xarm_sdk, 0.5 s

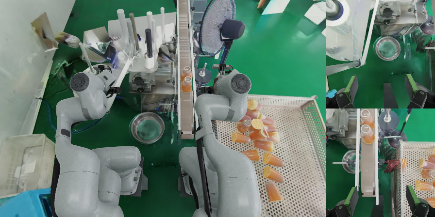R 344 -279 393, 49 0 -87, -1 -100 0, 88. L 348 273 378, 46 0 -89, -1 -100 -1, 87. Camera -162 -27 1178, 45 1 -89, 1 -100 -1
right.set_servo_cartesian([343.9, -278.9, 393.4, -179.9, -29.1, -0.4])
right.set_gripper_position(850)
left.set_servo_cartesian([347.6, 273.0, 378.3, -179.5, -27.3, -0.5])
left.set_gripper_position(847)

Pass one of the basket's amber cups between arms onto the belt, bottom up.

right.set_servo_cartesian([358.3, -344.7, 381.1, -185.8, -25.7, -0.2])
